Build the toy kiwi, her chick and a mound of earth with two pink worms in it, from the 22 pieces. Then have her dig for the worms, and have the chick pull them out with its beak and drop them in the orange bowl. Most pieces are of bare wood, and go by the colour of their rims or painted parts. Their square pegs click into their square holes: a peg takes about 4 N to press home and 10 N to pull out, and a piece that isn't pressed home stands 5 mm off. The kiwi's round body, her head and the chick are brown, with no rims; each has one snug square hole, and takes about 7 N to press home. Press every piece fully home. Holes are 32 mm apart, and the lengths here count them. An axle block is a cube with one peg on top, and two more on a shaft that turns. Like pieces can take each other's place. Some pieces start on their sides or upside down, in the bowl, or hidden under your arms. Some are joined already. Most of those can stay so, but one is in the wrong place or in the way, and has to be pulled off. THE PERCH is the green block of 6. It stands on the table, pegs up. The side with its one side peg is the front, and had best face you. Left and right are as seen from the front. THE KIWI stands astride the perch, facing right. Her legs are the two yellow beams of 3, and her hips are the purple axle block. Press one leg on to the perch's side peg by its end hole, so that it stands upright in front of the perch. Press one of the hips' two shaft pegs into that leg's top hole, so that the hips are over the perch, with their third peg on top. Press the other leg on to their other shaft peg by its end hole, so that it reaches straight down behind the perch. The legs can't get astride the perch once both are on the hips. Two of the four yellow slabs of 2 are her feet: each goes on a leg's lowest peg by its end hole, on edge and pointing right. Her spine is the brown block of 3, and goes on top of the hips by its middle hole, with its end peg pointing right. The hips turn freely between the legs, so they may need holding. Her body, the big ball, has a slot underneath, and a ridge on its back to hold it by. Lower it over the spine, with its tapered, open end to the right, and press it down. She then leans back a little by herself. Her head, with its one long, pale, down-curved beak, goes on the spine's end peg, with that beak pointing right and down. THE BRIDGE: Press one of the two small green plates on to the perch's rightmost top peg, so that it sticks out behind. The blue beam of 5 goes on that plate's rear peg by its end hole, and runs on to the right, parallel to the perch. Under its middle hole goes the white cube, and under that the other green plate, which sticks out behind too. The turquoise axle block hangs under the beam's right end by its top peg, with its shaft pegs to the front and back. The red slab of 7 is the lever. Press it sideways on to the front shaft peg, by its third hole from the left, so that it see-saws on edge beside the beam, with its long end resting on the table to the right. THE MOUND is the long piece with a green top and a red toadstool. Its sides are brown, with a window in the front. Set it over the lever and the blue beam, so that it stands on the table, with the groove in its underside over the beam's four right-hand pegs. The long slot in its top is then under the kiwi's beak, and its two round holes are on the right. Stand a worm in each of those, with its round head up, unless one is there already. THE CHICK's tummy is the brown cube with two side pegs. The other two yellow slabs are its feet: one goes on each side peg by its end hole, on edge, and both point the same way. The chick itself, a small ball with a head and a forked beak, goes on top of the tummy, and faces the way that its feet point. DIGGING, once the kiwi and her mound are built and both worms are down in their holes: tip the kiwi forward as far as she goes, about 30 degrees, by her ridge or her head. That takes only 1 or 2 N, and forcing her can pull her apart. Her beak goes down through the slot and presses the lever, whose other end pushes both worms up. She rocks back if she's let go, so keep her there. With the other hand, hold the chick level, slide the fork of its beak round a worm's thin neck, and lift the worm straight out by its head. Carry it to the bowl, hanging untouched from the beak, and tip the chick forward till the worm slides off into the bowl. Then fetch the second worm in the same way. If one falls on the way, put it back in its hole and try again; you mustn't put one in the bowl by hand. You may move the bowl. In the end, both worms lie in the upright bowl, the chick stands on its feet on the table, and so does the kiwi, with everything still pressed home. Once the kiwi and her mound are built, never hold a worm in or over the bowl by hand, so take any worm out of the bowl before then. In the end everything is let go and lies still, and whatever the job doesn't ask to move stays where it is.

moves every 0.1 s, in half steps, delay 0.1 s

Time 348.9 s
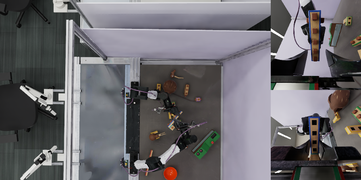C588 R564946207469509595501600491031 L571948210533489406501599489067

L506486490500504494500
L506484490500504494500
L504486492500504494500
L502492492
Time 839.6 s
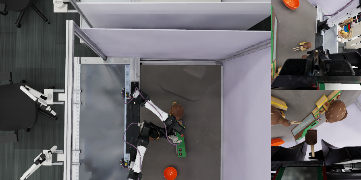C588 R539957181565574518532452582052 L537944169467548418421438495007

R502540506494496506500
R502540506494496506500
R502540506494496506500
R502540504492496506500
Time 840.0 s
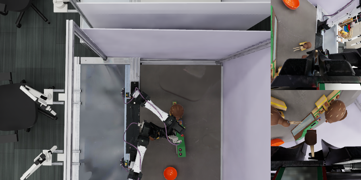C588 R539957181565574518532452582052 L537944169467548418421438495007

R502540504492496506500
R502538504492496506500
R502532504494496506500
R502530502494496506500
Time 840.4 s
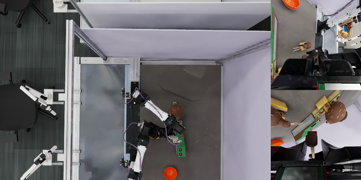C588 R539958182564574518532452582052 L537944169467548418421438495007

R502530502494496506500
R502530502494496504500
R502530502494498504500
R502528502494498504500
